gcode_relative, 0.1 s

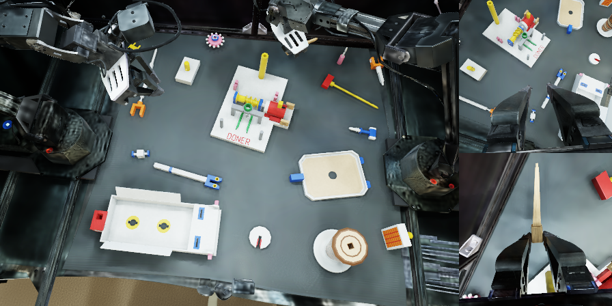R 337 -102 61, 22 -28 -93, -85 -52 -5, 15. L 39 191 270, 17 -61 -78, -91 -40 11, 20. Camera -305 21 802, 38 2 -93, 9 -100 1

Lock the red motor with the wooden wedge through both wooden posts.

T1 G91 G1 X-1.9 Y2.9 Z4.3 A-0.7 B-1.2 C1.9 S0.0
T2 G91 G1 X3.1 Y-5.7 Z11.7 A-1.6 B0.6 C0.8 S19.7
